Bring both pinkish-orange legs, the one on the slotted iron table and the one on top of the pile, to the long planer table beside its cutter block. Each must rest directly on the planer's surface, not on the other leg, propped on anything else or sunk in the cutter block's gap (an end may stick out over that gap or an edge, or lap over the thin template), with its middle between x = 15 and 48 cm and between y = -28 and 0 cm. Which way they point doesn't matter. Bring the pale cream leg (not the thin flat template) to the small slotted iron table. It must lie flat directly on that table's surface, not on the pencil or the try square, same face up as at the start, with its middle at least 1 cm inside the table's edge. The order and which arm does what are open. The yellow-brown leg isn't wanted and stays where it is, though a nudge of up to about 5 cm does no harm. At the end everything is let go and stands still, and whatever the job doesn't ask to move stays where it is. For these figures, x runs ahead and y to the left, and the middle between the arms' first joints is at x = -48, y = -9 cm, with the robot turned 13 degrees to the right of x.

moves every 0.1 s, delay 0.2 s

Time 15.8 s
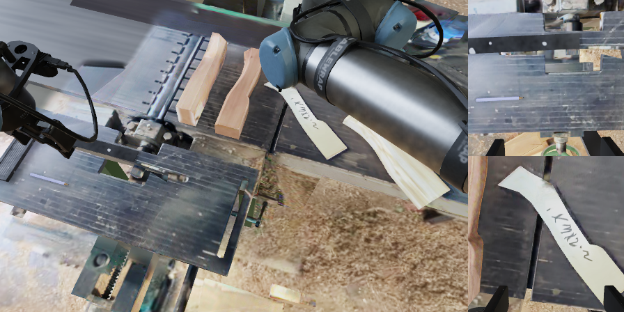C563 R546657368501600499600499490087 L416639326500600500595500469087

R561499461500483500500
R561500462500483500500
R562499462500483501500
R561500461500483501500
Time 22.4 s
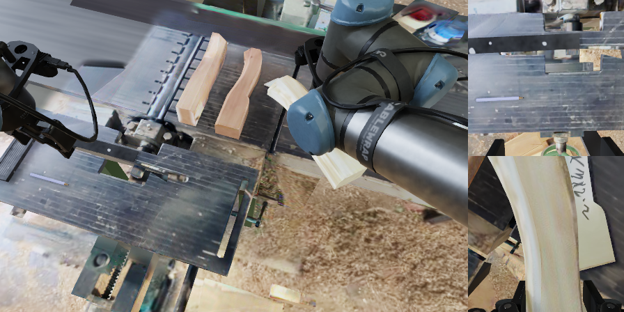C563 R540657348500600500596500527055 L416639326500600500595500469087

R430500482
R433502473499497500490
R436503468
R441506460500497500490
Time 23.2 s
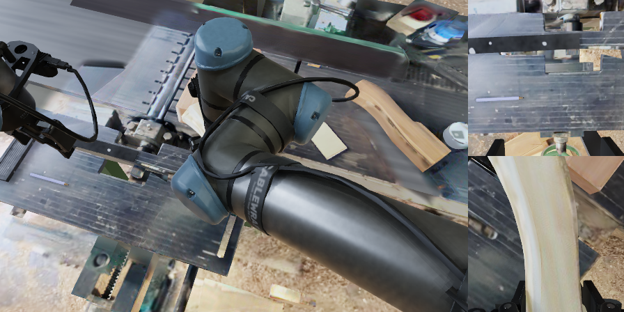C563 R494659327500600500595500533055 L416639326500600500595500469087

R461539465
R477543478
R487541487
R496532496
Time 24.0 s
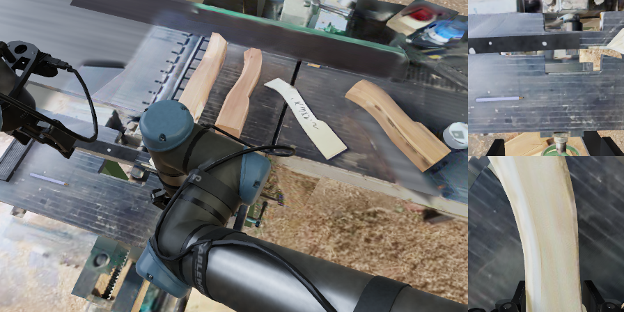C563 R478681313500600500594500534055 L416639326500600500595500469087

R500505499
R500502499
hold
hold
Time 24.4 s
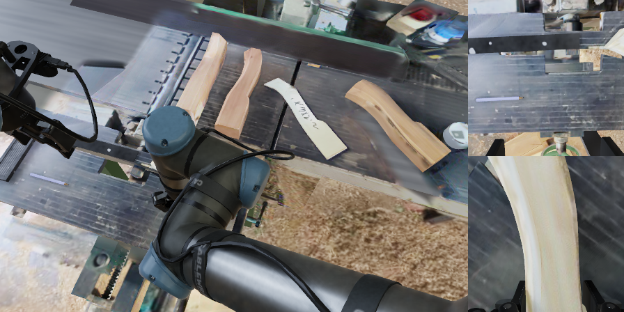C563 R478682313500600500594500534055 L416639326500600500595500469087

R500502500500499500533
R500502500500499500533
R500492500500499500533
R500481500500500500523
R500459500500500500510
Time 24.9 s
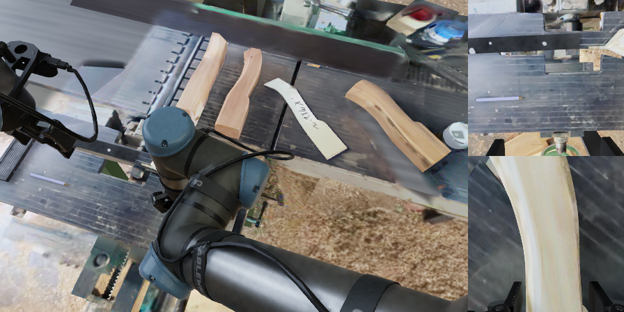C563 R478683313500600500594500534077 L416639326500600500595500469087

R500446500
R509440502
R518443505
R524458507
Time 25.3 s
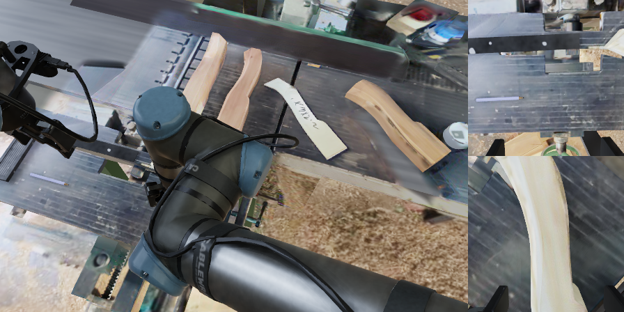C563 R479666313500600500594500534088 L416639326500600500595500469087

R523471507
R514488504
R507494502
hold
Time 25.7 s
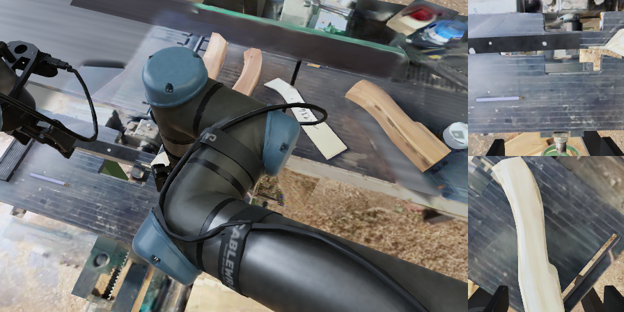C563 R486654315500600500594500534088 L416639326500600500595500469087

hold
hold
hold
hold
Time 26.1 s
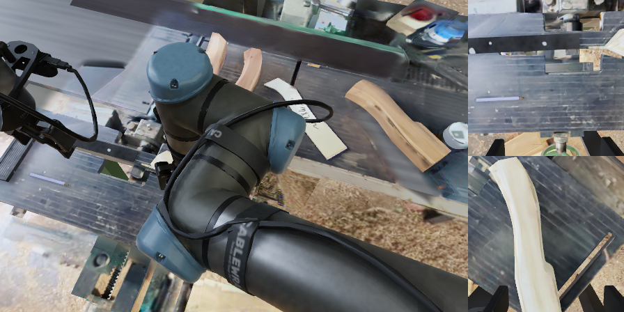C563 R486654315500600500594500534088 L416639326500600500595500469087

hold
hold
hold
hold
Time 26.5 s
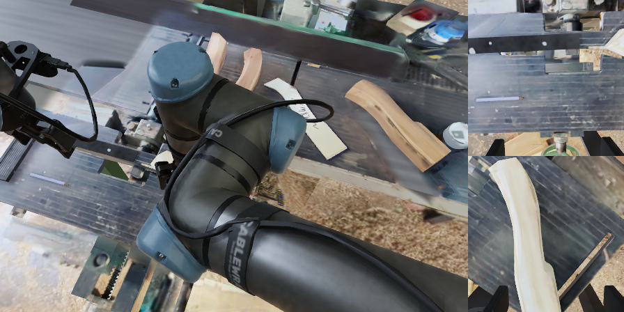C563 R486654315500600500594500534088 L416639326500600500595500469087

hold
hold
hold
hold
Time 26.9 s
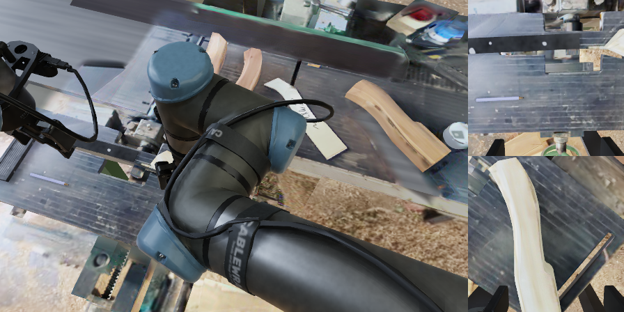C563 R486654315500600500594500534088 L416639326500600500595500469087

done
